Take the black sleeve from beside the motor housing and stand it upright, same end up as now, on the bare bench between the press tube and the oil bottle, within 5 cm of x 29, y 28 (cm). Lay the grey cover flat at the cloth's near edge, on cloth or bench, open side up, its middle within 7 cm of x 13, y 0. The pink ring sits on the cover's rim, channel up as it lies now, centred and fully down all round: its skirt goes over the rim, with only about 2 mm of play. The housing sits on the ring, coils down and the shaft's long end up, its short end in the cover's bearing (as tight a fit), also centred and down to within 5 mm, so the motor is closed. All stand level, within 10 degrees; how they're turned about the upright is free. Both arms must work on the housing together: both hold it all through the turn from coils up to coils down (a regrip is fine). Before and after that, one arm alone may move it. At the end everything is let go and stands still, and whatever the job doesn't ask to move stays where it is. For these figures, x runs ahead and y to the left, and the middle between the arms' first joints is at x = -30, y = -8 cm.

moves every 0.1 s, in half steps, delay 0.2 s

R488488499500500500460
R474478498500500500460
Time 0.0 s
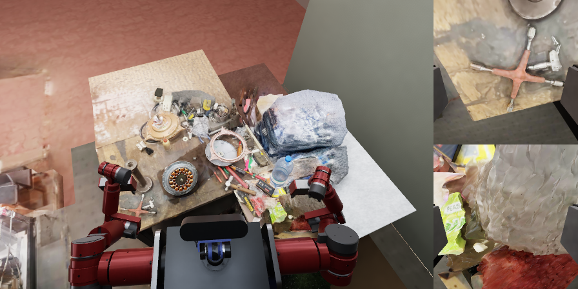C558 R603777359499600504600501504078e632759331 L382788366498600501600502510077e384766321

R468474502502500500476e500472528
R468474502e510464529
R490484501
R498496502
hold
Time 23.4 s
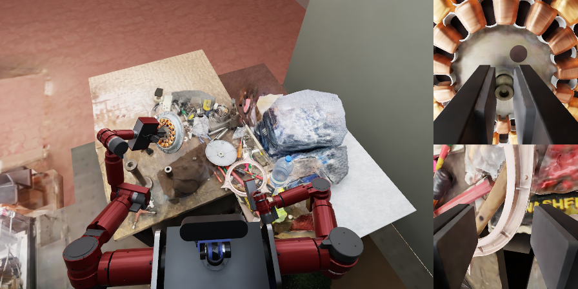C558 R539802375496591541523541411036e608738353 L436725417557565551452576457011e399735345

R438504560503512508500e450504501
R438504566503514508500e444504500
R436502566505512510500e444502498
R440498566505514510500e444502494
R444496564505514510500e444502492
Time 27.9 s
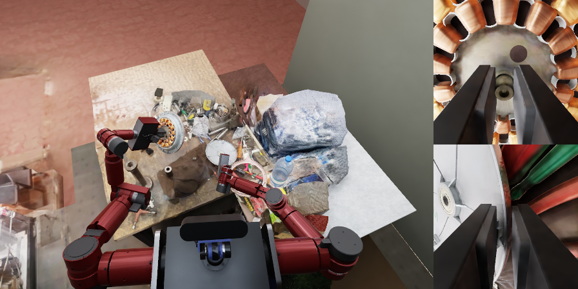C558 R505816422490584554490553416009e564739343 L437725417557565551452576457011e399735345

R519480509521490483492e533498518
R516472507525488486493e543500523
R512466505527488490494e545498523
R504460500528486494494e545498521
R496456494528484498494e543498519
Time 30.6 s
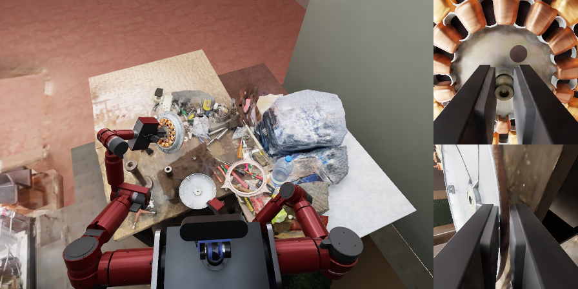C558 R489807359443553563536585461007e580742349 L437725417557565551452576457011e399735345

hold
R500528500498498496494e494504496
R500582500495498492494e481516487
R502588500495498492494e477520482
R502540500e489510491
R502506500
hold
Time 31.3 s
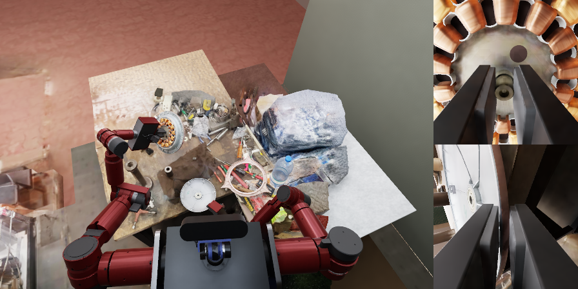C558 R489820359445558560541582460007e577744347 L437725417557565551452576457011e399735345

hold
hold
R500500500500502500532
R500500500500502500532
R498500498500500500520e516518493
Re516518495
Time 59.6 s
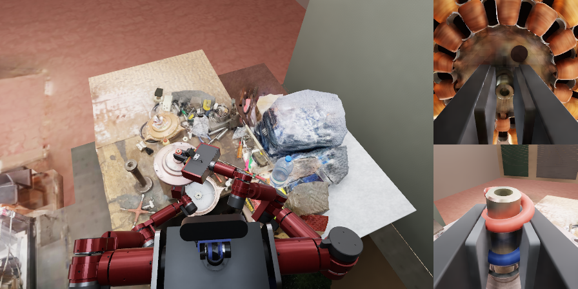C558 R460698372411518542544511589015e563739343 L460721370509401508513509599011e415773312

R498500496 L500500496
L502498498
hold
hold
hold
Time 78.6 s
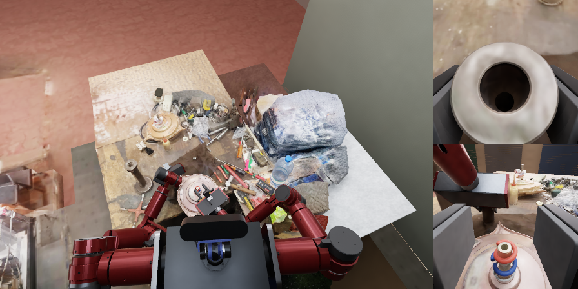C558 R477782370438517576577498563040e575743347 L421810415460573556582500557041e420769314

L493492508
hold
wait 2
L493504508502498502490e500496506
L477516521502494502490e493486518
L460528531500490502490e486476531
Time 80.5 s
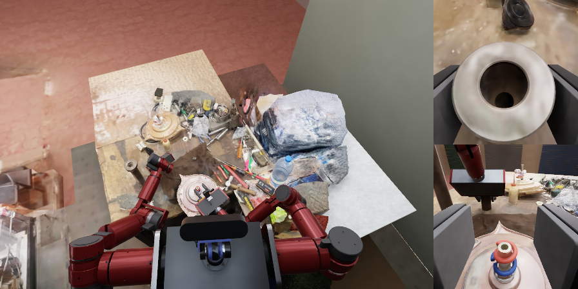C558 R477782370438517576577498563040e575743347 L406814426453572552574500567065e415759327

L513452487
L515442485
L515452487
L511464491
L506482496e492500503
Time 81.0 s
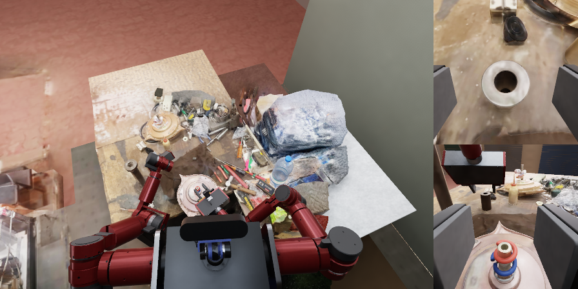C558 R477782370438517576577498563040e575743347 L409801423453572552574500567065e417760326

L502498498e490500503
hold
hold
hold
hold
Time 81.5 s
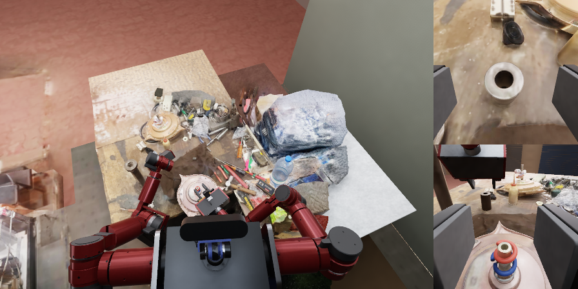C558 R477782370438517576577498563040e575743347 L410799422453572552574500567065e417761326

hold
hold
hold
hold
hold
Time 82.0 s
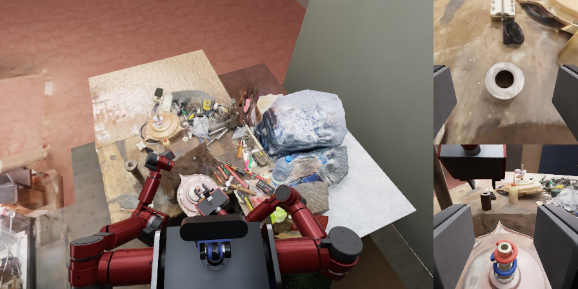C558 R477782370438517576577498563040e575743347 L410799422453572552574500567065e416761326

hold
hold
hold
hold
hold
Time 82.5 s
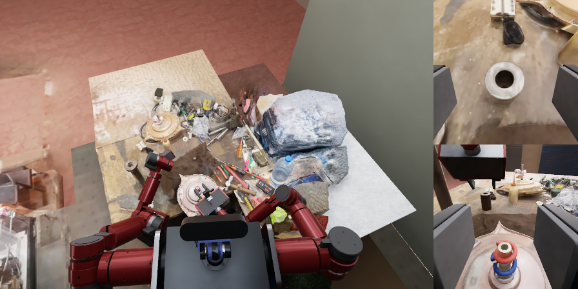C558 R477782370438517576577498563040e575743347 L410799422453572552574500567065e416761326

done
